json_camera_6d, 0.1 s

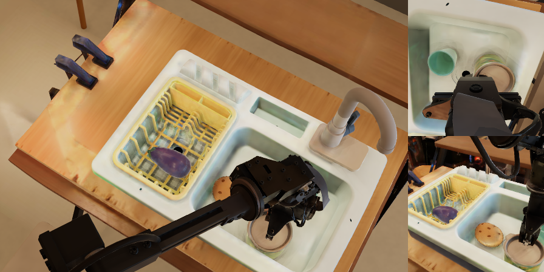R 107 111 741, 0 41 91, -39 84 -38, 9. Camera 790, 0 -41 -91
{"arm": {"position": [0.107, 0.111, 0.741], "rotation": [0.921, 0.353, -0.165, -0.390, 0.839, -0.380], "gripper": 0.009}}

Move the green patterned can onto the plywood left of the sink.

{"arm": {"position": [0.106, 0.111, 0.741], "rotation": [0.918, 0.358, -0.172, -0.397, 0.834, -0.383], "gripper": 0.000}}
